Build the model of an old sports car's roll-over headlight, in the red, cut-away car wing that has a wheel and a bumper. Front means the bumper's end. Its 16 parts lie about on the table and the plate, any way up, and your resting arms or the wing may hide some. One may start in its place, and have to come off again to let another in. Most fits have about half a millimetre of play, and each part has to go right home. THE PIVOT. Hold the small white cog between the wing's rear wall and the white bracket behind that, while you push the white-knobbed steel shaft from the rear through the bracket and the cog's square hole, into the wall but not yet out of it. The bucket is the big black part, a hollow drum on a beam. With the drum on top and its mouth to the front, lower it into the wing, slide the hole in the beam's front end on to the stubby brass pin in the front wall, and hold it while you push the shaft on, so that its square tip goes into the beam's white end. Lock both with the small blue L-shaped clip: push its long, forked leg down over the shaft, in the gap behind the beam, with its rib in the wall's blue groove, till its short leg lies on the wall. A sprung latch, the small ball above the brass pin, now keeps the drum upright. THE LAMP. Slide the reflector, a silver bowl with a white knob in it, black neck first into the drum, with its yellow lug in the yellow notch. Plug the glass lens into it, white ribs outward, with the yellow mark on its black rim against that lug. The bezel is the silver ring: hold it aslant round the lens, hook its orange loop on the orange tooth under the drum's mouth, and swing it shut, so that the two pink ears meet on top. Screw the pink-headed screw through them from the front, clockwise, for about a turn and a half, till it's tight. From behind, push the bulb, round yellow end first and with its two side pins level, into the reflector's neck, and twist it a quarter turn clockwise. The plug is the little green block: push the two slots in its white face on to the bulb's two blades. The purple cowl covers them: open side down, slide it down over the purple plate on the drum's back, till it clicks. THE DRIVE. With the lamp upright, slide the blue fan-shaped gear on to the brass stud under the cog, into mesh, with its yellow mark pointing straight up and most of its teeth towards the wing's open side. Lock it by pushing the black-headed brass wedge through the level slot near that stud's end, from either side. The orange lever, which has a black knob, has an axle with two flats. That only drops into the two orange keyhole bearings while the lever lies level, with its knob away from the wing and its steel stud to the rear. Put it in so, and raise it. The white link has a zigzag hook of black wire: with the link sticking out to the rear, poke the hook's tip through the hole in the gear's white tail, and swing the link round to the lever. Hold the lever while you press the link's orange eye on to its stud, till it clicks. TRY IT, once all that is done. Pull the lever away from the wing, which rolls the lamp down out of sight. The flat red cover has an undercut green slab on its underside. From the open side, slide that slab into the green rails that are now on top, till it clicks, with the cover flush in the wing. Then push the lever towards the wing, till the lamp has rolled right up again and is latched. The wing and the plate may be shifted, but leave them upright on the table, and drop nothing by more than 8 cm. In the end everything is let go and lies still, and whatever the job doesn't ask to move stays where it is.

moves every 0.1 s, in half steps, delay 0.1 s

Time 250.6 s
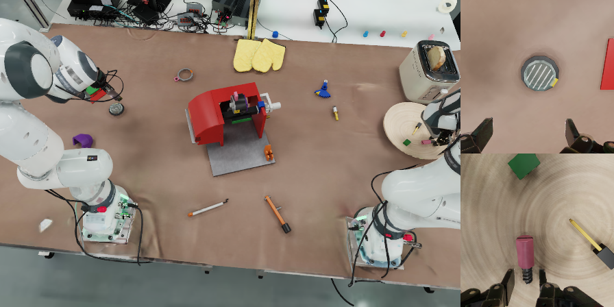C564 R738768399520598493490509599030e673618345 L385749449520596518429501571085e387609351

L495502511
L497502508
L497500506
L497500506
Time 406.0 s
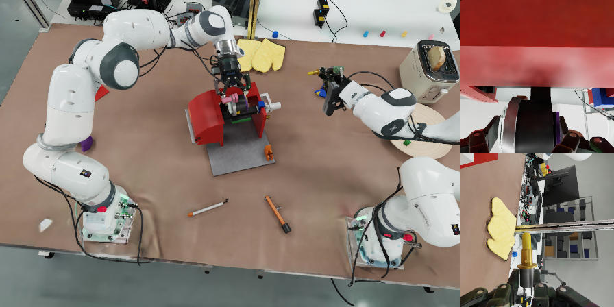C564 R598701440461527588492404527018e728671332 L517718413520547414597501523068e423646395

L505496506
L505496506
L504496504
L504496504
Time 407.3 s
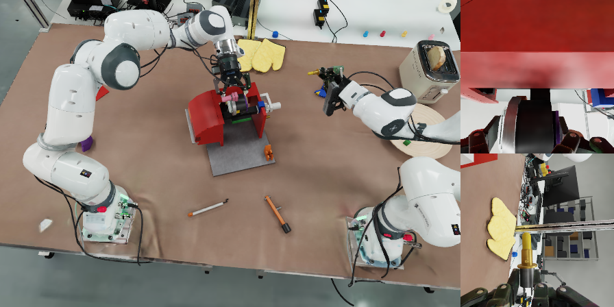C564 R598701440461527588492404527018e728671332 L517718414520547414597501523068e423646395

L504496500
L504496500
R500500502 L502498500502500500514
L500498498502500500514
L500498498500500500514
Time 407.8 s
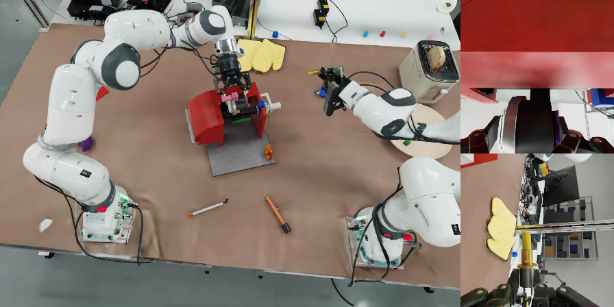C564 R598701440461527588492404527018e728671332 L517718414520547414597501522073e423647395

L500500496500500500508
L497502490
L495502488
L492496499
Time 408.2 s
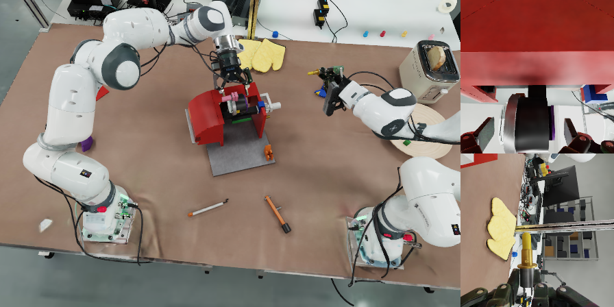C564 R598701440461527588492404527018e728671332 L518716417521549415597499524082e423647395

L491490511
L488478523492500505460
L489470531490498505460
L490460523481486514460
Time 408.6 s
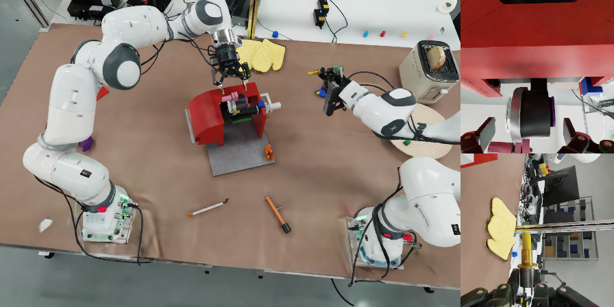C564 R598701440461527588492404527018e728671332 L515711422521549415597498523064e422648397

L495452513472476523469
L499444494462468528484
L502440480458464528495
L499442468456464528500
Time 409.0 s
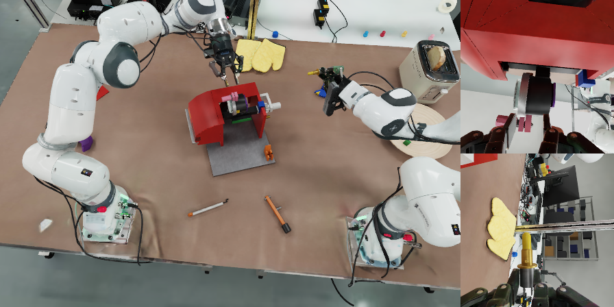C564 R598701440461527588492404527018e728671332 L514703427528542414593511535033e420649399

L494444458456464528500
R498484500496498498490 L487448449457462530500
R496470500490496497490 L485452445457462532500
R485450491481490492490 L483460443457458532500
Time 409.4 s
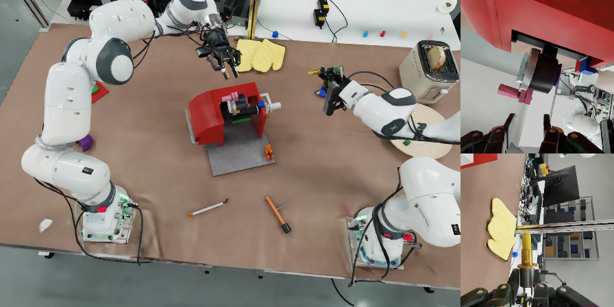C564 R598701440461528588493404528018e728670332 L513695427537530412585526545034e416646398

R474434484477488488490 L483468443459456532500
R458434476474488482490 L485480443461458532500
R443440469474490480490 L483488443463460532500
R445458473478492480490 L487496447468466527500
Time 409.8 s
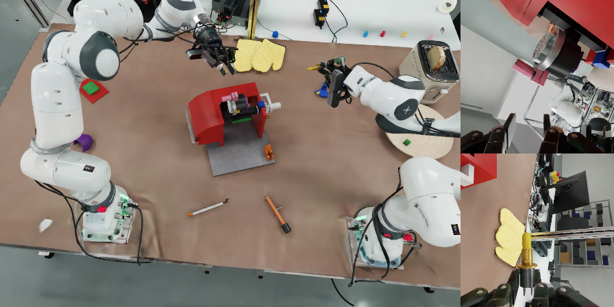C564 R594691437458541581489409540018e725661331 L510688425549520415573544553034e410637393

R435472472484494479490 L489500449470468525500
R427482473486498481490 L491504451470468525500
R423486469488500481490 L491504451468468525500
R417492468492504483490 L490506453468468525500
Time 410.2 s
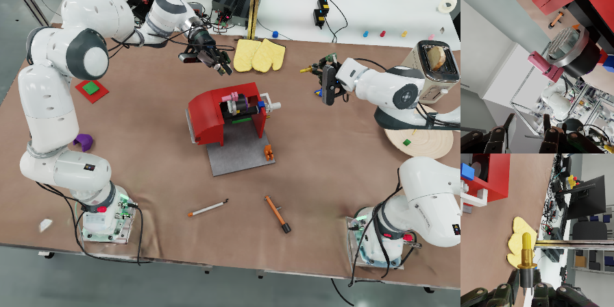C564 R583687429460553575480415549018e717646334 L508685422559514421561558555034e406629387

R417498468497506486490 L488508453468468523500
R417504470499508488490 L488510453468468523500
R440504481499508492490 L490514457474474521500
R442510485504508496490 L492516457474474521500
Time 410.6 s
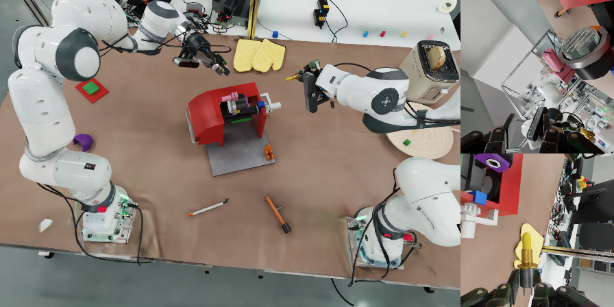C564 R570689421465557575475418551018e707638340 L507683420567508426551568553034e403624382

R442514485508510497490 L492516457472472521500
R436522482510510499490 L492516457470470523500
R449512489512510499490 L490518459474474521500
R445520489516508503490 L488520457474474521500
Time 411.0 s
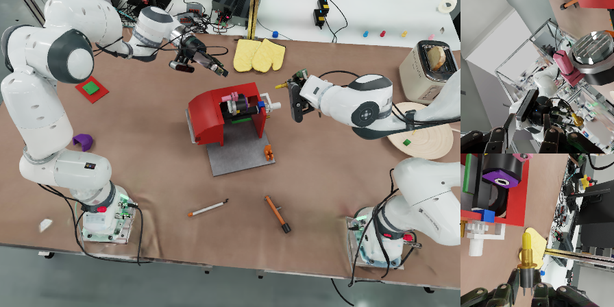C564 R561693415468556577475417550018e697631345 L506682419573505432542575551034e401620377

R445528493521508506490 L488520457470472521500
R441540489523508508490 L488522457468470521500
R457534494519506506490 L488524459472474519500
R457544494521504510490 L486526459472474521500
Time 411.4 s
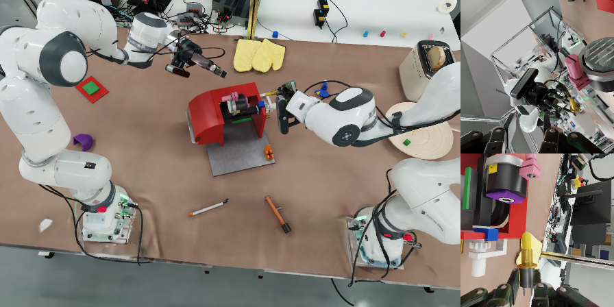C564 R554698412469549581479413544018e687626347 L505682418578502438535581547034e400617373

R459548496526502516490 L486528459470474521500
R459562494528500520490 L486528459466470521500
R470548497521500514490 L486530461472476519500
R476546500521498514490e412476502 L484534457466472521500
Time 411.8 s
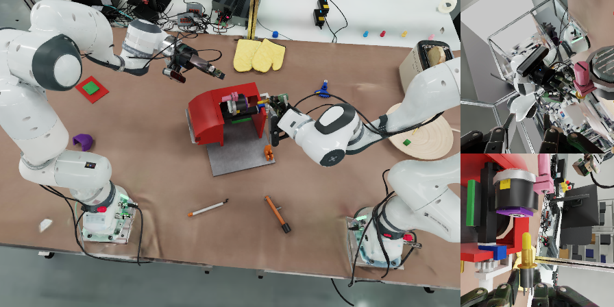C564 R549707409466538586485408535018e675621349 L504682417584499445528587541034e399615368

R480542506524498518490e409478496 L480536458460468522500
R489532511519498514490 L478540456452462523500
R493518509513500509490 L475544452448460525500
R493500507509500505490 L473548450446458525500
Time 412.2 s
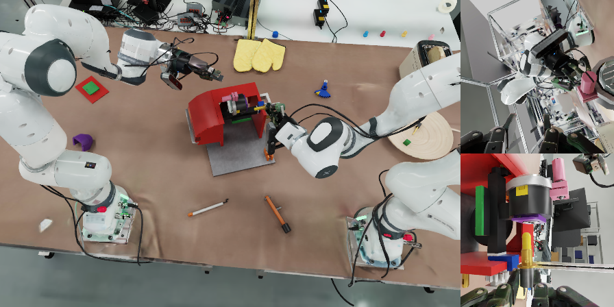C564 R547715408462529588491404528018e664618349 L503682416591494458519594527034e398612361

R493490509506500503490 L471552448446460523500
R495490511506500503490 L471556448446460523500
R495490511506500503490 L471560448444462521500
R495490511504500504490 L473566450444462521500
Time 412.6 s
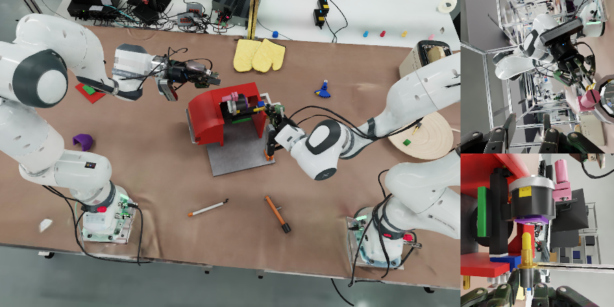C564 R546715408462528588491404527018e661617348 L501684415596490474512599510034e397609353

R497492510 L475568450442464519500
R497492510 L475572450442464519500
R497492510 L473574450441466517500
R497492510 L473578452441466517500
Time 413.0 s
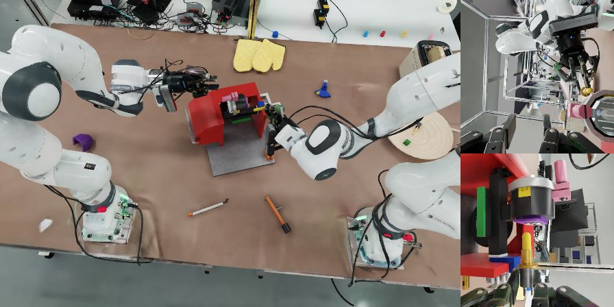C564 R546715408462528588492404527018e661617348 L500688414599489492510599487034e396608345

R497492510 L472580454441468516500
R497494508 L472572454453476514500
R496496504 L472570456459480514500
R494496501 L470568461461482514500
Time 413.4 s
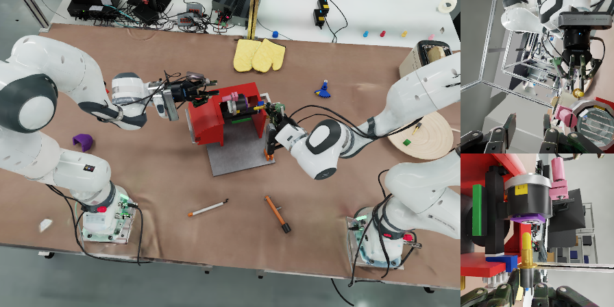C564 R546714409462526589492404525018e661618348 L500693412599490507512594467034e396607340

R494496499e498502502 L472566462461482514500
R494496499e498500502 L472566460465484513500
R494498501 L472564458467484513500
R494498501 L472564458467484513500
